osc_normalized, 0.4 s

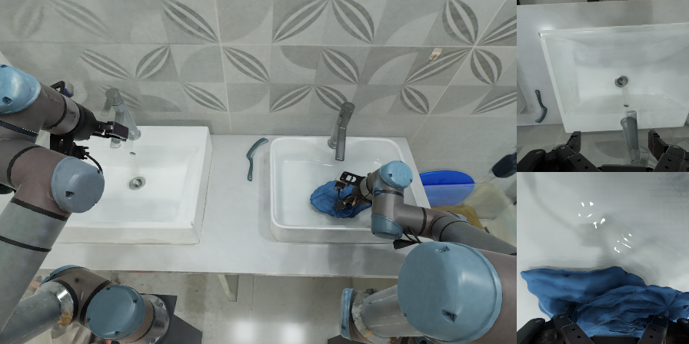R 408 -260 62, 25 15 -96, -50 86 1, 80. L 375 439 409, 47 2 -88, 0 100 3, 87. Camera -95 28 970, 56 3 -83, 5 -100 0

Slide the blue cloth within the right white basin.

[-0.001, 0.003, 0.018, 0.000, 0.001, 0.000, 0.67, 0.000, 0.000, 0.000, 0.000, 0.000, 0.000, -1.00]
